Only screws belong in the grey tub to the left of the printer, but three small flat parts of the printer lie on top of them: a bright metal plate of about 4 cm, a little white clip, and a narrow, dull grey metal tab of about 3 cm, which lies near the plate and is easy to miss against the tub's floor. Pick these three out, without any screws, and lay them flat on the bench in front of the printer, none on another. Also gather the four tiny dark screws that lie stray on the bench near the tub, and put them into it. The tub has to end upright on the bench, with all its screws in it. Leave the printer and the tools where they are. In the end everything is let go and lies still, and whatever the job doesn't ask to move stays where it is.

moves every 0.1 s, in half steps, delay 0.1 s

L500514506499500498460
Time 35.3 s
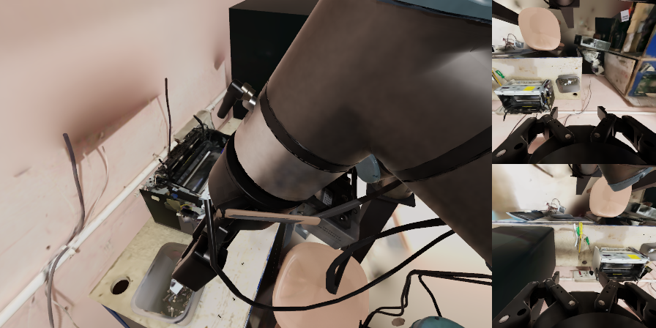C542 R550573461457589516465500406087 L482571294456588518464501407087

L500530511499500496460
L501574527496498489460
L501612542494498483490
L502652557492496477460
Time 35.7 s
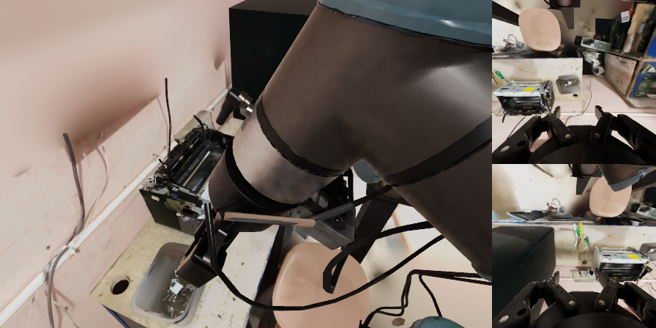C542 R550573461457589516465500406087 L482576296458589517465502406063

L503678567490496474460
L503696573490496472474
L505704577490496472475
L505708577489496470480
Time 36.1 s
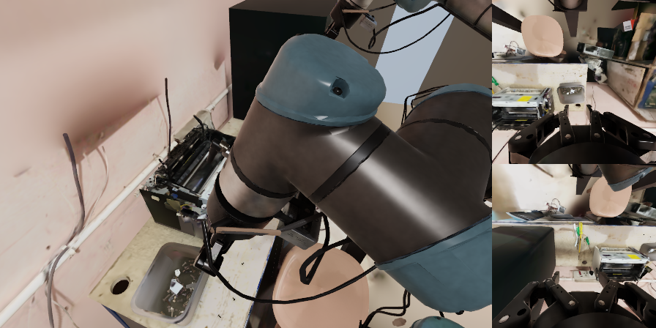C542 R550573461457589516465500406087 L482597304468594513466502406030

L507710578489496470492
L507712576489496470500
L507712576490496472500
L507714572490494472500
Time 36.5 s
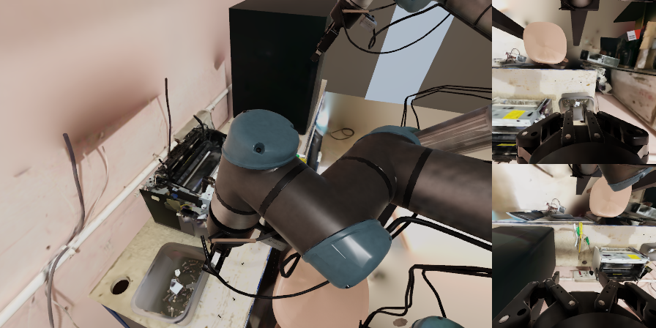C542 R550573461457589516465500406087 L482622314480598508468502405022

L506716570489494474500
L507710559488494472500
L508704550488496472500
L506670534490496474500
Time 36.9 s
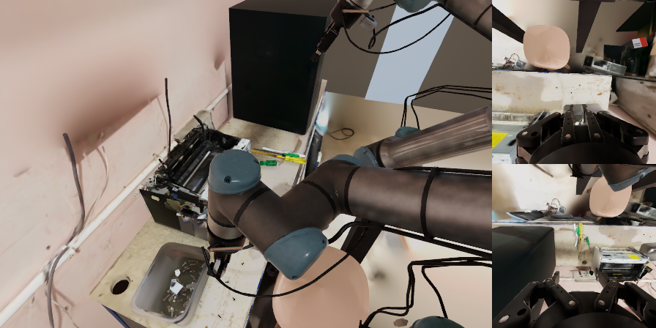C542 R550573461457589516465500406087 L483647322491600503471501404022

L506636521492498479500
L504592511495498485500
L501556504497498491500
L503530501
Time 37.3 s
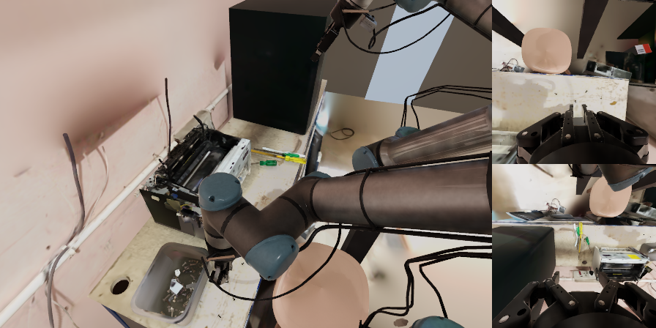C542 R550573461457589516465500406087 L483662324499600500471500404022

L500514500
L500506500
hold
hold
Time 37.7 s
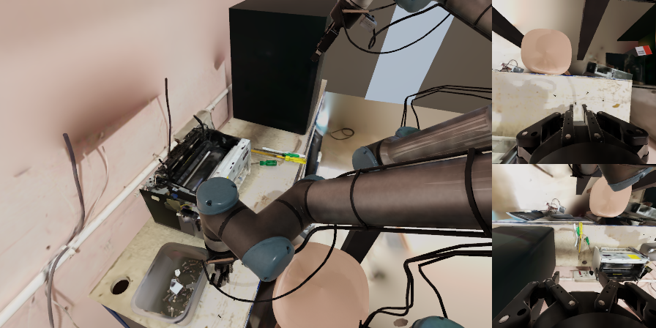C542 R550573461457589516465500406087 L484664324500600500472500404022

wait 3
L499520503
L496542506
L496560506
L498572505
L499564503
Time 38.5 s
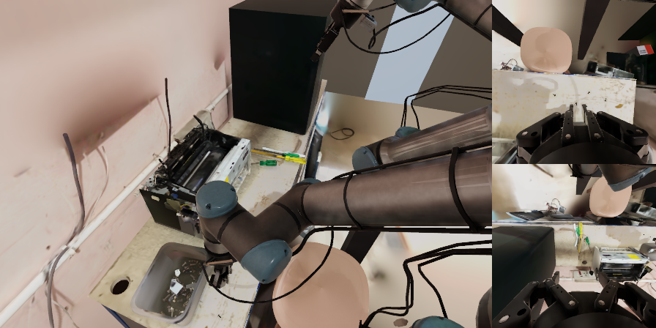C542 R550573461457589516465500406087 L483669325500600500472500404022

L501552502
L502538499
L504526499
L504516499
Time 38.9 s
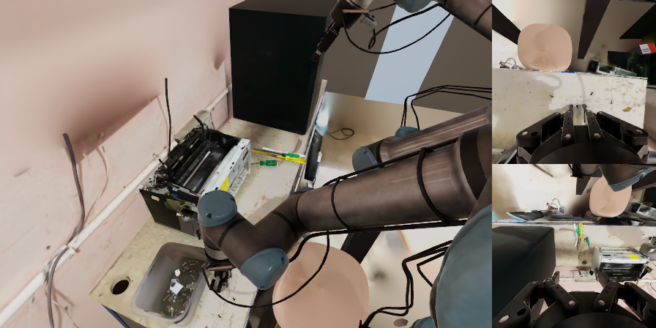C542 R550573461457589516465500406087 L482675325500600500472500404022

L504510499
L504506499
L502504499
hold
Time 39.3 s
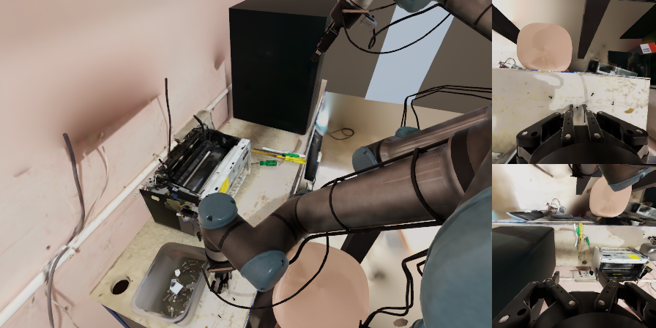C542 R550573461457589516465500406087 L483676325500600500472500404022

hold
hold
hold
hold
L500500500
L499502498
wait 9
L501502502
hold
hold
hold
hold
hold
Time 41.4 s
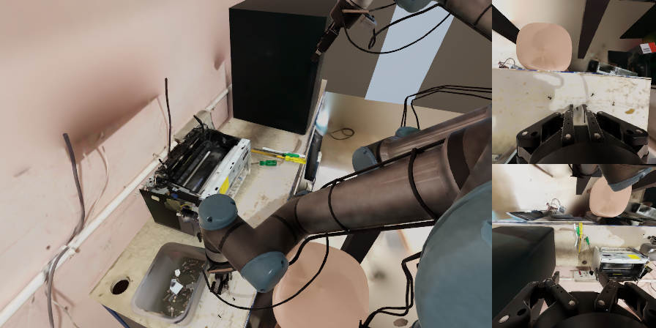C542 R550573461457589516465500406087 L483676325500600500472500404022

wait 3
L502500499
L502498499
L502498499500500500478
L502498499500500500478
L502498499500500500478
hold
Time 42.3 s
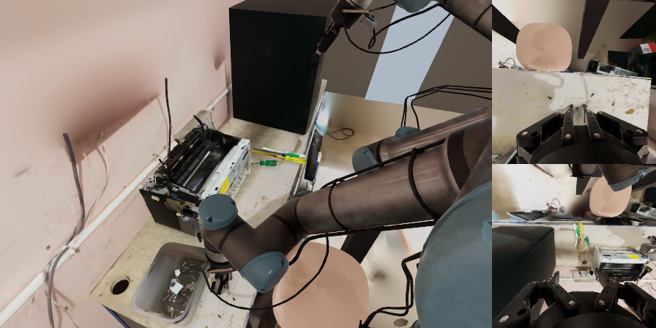C542 R550573461457589516465500406087 L483676325500600500472500404013

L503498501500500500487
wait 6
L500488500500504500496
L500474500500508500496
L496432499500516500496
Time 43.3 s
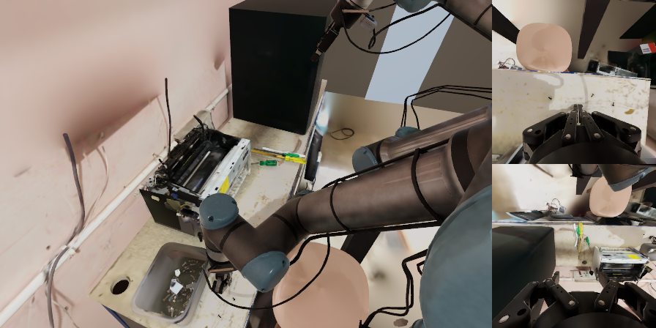C542 R550573461457589516465500406087 L483676325500600500471500404004

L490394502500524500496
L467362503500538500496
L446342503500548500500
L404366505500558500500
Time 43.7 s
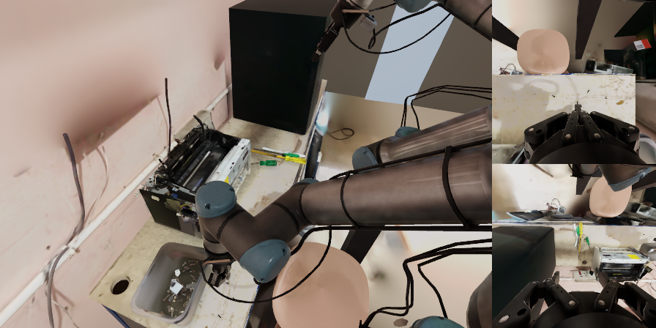C542 R550573461457589516465500406087 L481663326500600500460500408000

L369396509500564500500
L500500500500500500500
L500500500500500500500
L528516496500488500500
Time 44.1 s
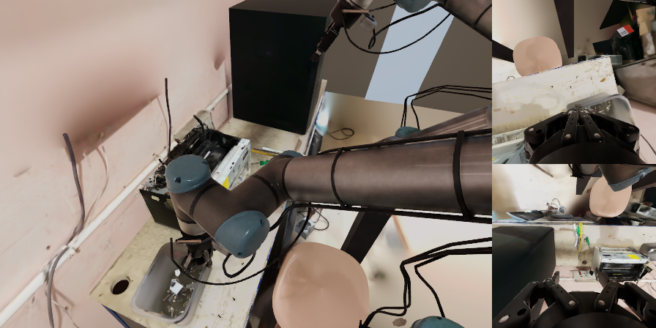C542 R550573461457589516465500406087 L472653326500600500445500416000

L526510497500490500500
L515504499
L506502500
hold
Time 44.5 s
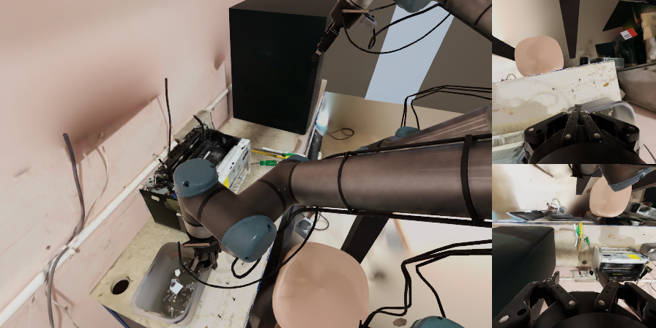C542 R550573461457589516465500406087 L475655326500600500449500414000

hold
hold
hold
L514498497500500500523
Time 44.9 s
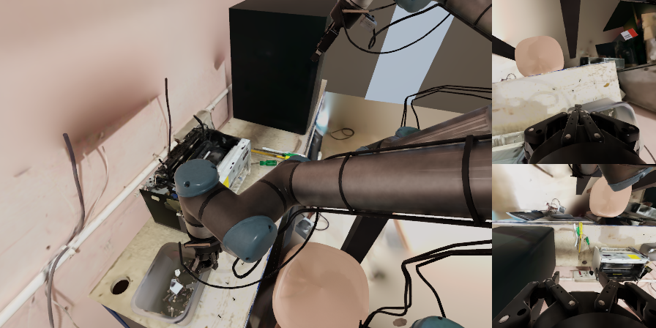C542 R550573461457589516465500406087 L475655326500600500449500414000

L528496494500500500523
L540516492500500500523
L548538491500500500523
L542582491500500500513
